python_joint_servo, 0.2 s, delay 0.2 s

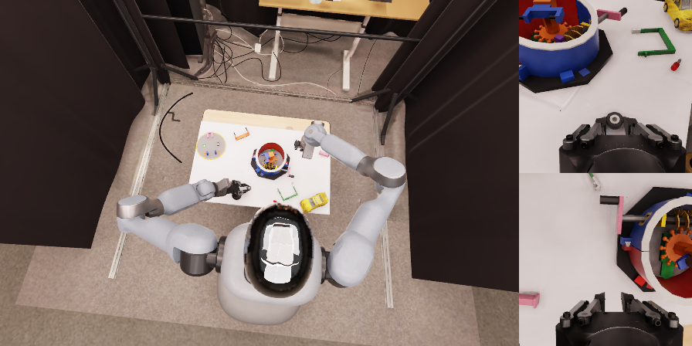R joints 20 60 -79 73 -32 28 -44, 578 -125 118, 19 11 -97, 10 99 13, 22. L joints 28 -31 54 -90 -39 1 14, 363 125 11, 29 -64 -71, -91 -42 0, 25. Camera -1 42 1400, 31 2 -95, 10 -99 1
right.servo_j([0.345, 1.045, -1.383, 1.273, -0.550, 0.489, -0.765])
right.gripper.move(0.022)
left.servo_j([0.492, -0.547, 0.950, -1.577, -0.672, 0.016, 0.249])
left.gripper.move(0.025)

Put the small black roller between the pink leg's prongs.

right.servo_j([0.373, 1.000, -1.471, 1.301, -0.888, 0.613, -0.546])
left.gripper.move(0.014)
